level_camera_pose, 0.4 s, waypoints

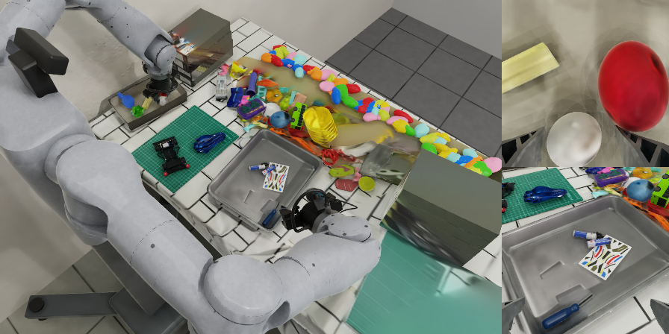R 117 862 488, -29 60 74, 93 1 37, 78. L -308 1024 993, -14 98 13, 63 -1 77, 45. Camera 1050, 0 82 57, 100 0 0
R529715372471560574593501537078 L423756498486598513563499577045

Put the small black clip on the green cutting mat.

L424745497487599511561499580045
